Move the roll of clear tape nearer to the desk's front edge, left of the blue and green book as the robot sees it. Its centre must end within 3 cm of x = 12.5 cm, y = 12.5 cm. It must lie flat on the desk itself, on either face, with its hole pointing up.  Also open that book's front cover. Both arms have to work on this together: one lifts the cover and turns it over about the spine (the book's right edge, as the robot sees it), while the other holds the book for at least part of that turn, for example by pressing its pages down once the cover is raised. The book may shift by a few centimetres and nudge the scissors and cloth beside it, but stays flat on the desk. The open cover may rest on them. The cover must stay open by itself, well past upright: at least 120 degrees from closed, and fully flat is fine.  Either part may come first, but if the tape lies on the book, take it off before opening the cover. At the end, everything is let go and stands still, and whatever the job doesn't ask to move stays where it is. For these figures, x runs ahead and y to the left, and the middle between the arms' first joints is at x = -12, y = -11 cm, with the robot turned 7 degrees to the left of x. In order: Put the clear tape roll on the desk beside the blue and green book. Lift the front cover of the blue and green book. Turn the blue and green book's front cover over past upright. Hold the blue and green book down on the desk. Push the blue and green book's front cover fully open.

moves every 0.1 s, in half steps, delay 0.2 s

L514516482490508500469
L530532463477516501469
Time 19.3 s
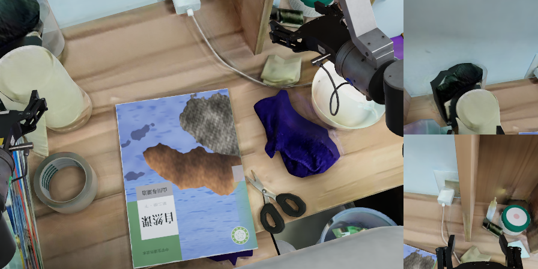C571 R534671359465556575591500542070e586667243 L427673326486558580599501516070e444664198

L542544447469522502481
L549548441467526501500
L544554436464526505500
L538556434461528508500
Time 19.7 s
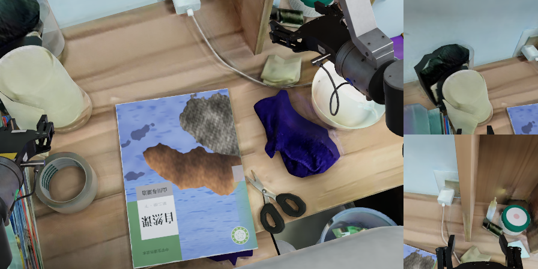C571 R534671359465556575591500542070e586667243 L436682316499573568600500501040e434659197

L537552440466526507500e396420521
L532550445468524506500
L525540456474520505500
L519530467481516504500e459458532
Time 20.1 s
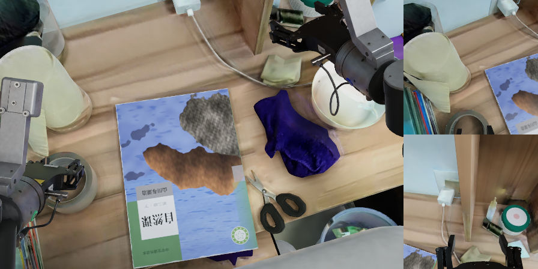C571 R534671359465556575591500542070e586667243 L445693303508588547598500482040e414645198

L512520480487510503500e468466526
L502512488491506504500
L501504496
Le493492503
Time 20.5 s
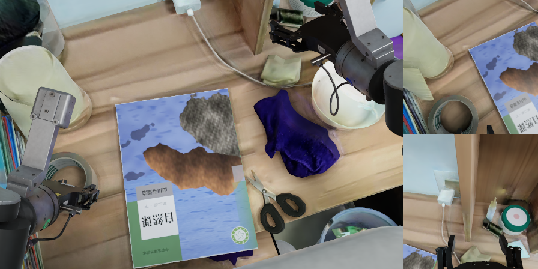C571 R534671359465556575591500542070e586667243 L449697298510593536597500474040e407639202

Le493490503
L496502501
hold
hold
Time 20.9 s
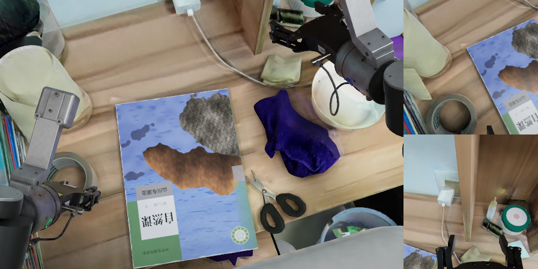C571 R534671359465556575591500542070e586667243 L449698298510593536596500474040e406638203

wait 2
L501528506
L505556513
L509542506
L509532504e488486518
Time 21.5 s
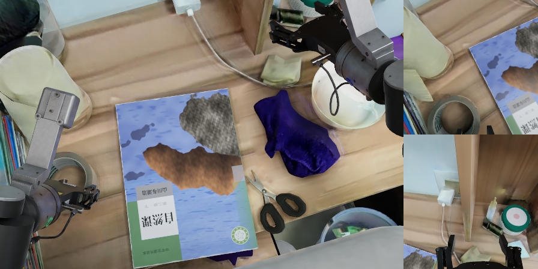C571 R534671359465556575591500542070e586667243 L449703299509593536597501474040e406638204

L508536510e485484521
L499530504
L501522504
L506524509
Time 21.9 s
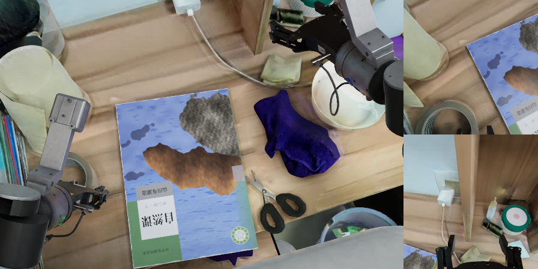C571 R534671359465556575591500542070e586667243 L450710300509593535597500474040e406638207

L507516506500500498460e495494513
L504506503500500498460e492490509
L496500501500500502474
L498500500500500500486
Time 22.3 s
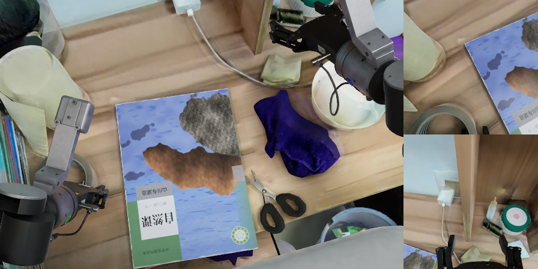C571 R534671359465556575591500542070e586667243 L451713302510593536597500474015e406638209

L500500500500500500486
L500500500500500500485
L503476495
L504452489
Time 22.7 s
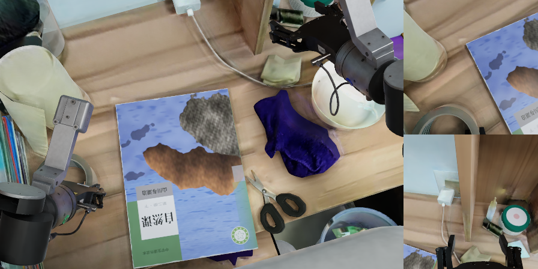C571 R534671359465556575591500542070e586667243 L450713302510593536597500474015e405637209

L503460496
L502484500e493488503
Le495492505
hold
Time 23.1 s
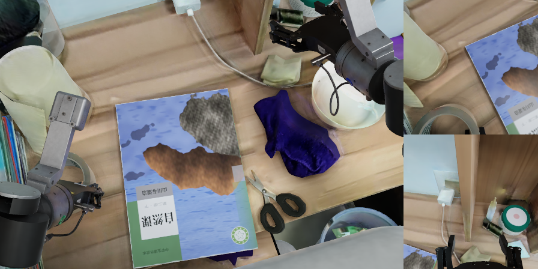C571 R534671359465556575591500542070e586667243 L451707300510593535597499474015e404635208

hold
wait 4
L514498464
L528496426
L540498398
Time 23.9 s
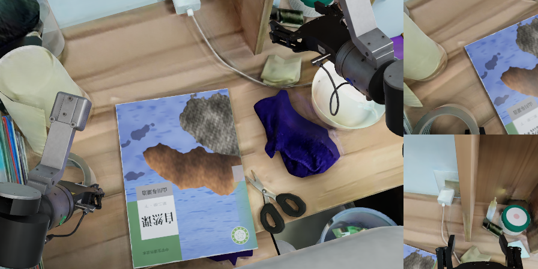C571 R534671359465556575591500542070e586667243 L452706298509593537597500475015e403633206

L541498390
L532522415
L520542445
L510542471
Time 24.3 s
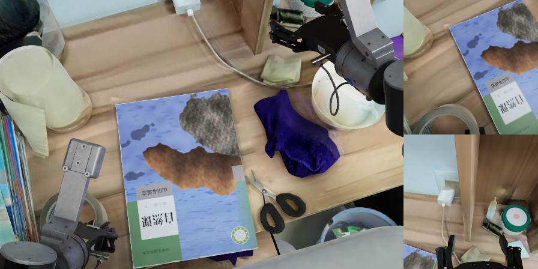C571 R534671359465556575591500542070e586667243 L459706281510592537597500474015e401628198

L503536486
L501520496
L501508496
L502504498
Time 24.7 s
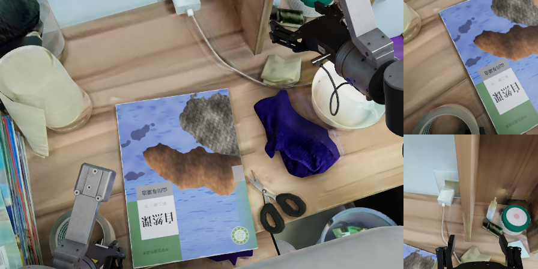C571 R534671359465556575591500542070e586667243 L459712277510593536597500474015e402628196

L502504498
L500504498
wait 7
L500500498500500500525
L500500498500500500525
L499480494498498498520
L498460491499496496500
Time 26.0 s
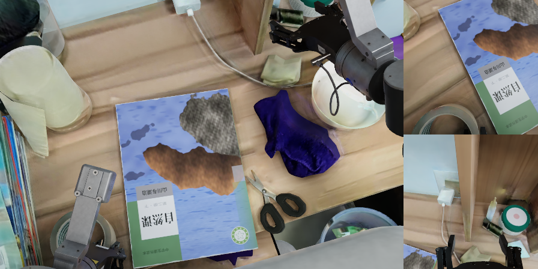C571 R534671359465556575591500542070e586667243 L460713277510593536597500474035e402627196

L497444516499492487500
L499442536496488479500
L496456577497484475500
L495474601496480471500
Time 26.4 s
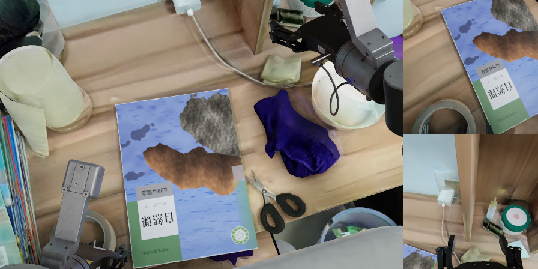C571 R534671359465556575591500542070e586667243 L461704278518593533597488480039e401626197

L499480614496478469500
L499482614495478466500
L506502591495478466500
L510522570494478468500
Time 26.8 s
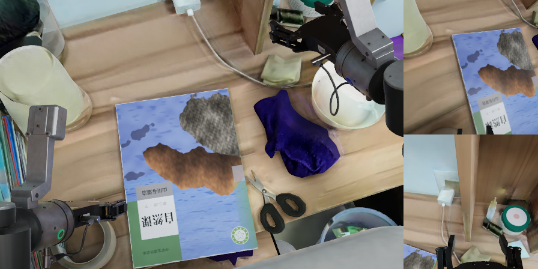C571 R534671359465556575591500542070e586667243 L462701297535588531593464496039e403632204

L514534540494482472500
L511536527495486476500
L508528512497490485500
L505520507498492491500
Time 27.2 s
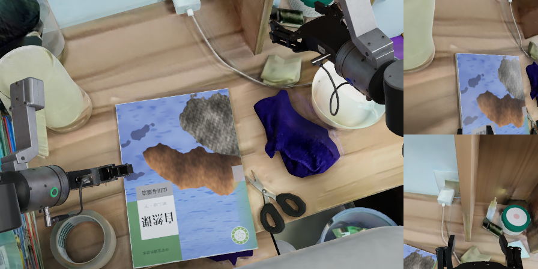C571 R534671359465556575591500542070e586667243 L464707307549581533584446509039e407639210

L505508503
hold
hold
hold
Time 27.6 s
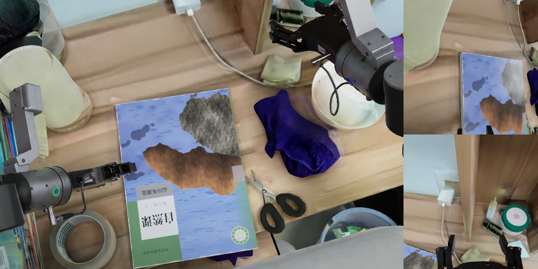C571 R534671359465556575591500542070e586667243 L465709307551579534581443512039e408641210

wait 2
R497498495498500502489 L502512502
R493496492494500501489 L505528503
R484488487489500504493 L509528498
R479482481487500505500 L513518497
R474480478486500507500 L512508500
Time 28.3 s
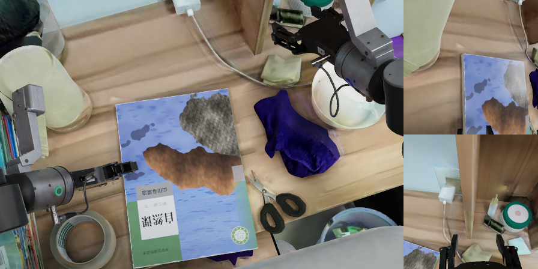C571 R533671357465561571591503542060e587667245 L466713308551579534581443512039e409643211

R481486474482500500500e593464574 L514504501
R478484467478500499500e570466576 L510492500501502484500
R477482465475500501500e542472572 L508478500505502468500
R473482464475500501500e517480565 L494476499505498466500
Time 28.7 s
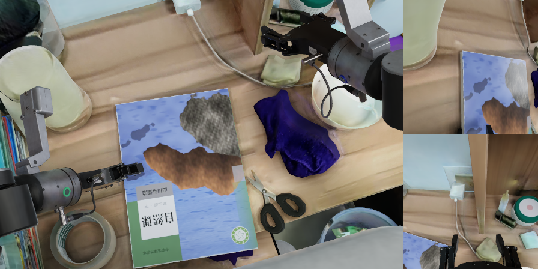C571 R528669353462565565591513541060e593664253 L469712308556576534578438511039e410643211

R470480465477500503500e496488556 L493478496503498466500
R467478471479500504500 L498480498503500464500
R468480477483500505500 L502480500505500464500
R466486477485500505500 L512470500502498482500
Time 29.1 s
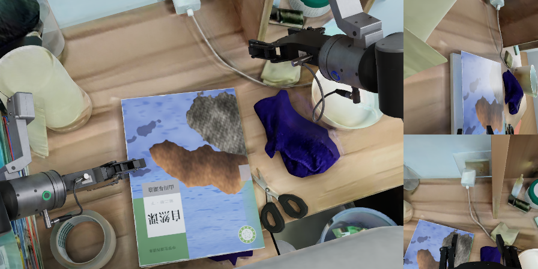C571 R522666345460575553590522537060e599659265 L470706309574556537558419508039e409642209

R474490476486500499500 L522462501
R468492475484500501500e549418580 L538432502502500502500e484480497
R468490479484500501500 L541420500501500506500e480476496
R469490481485500503500 L554406495502502509500
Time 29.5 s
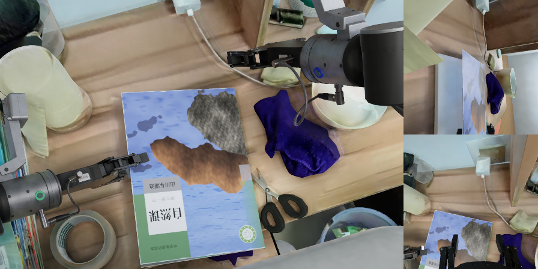C571 R514664338456580541589532533060e606648278 L474698309577550539551415509039e408641208

R469490481487500503500 L564400495504500509500
R473494482487500501500e500460539 L578404496504500509500
R476494487489500502500e499466535 L586410498504500509500
R483494492493500503500 L588428498505500507500
